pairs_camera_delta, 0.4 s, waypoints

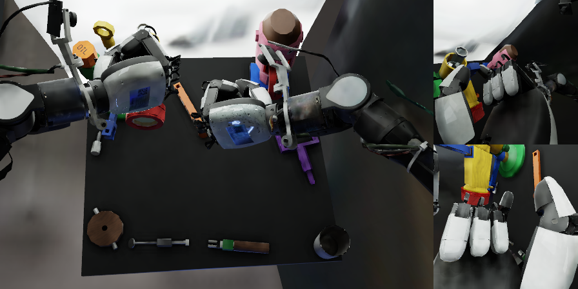R 12 -88 784, -15 -13 98, 91 -40 9, 42, tips 41 100 63, 44 32 69, 24 70 -1, 38 69 -17, 50 68 -32. L -122 -156 720, 0 -49 87, 100 0 0, 16, tips 23 -88 74, 22 -44 75, 20 -72 15, 37 -71 4, 53 -69 -8. Camera 854, 0 -37 -93

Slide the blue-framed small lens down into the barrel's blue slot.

R: position x=+0 y=+0 z=+0 rotation rx=+0.0 ry=+0.0 rz=-0.1 grip=-2 thumb thumb_x=+0 thumb_y=+1 thumb_z=+0 index index_x=+0 index_y=-1 index_z=+0 | L: position x=-1 y=+1 z=-2 rotation rx=-1.2 ry=-1.1 rz=-0.1 grip=-16 thumb thumb_x=+0 thumb_y=+0 thumb_z=+0
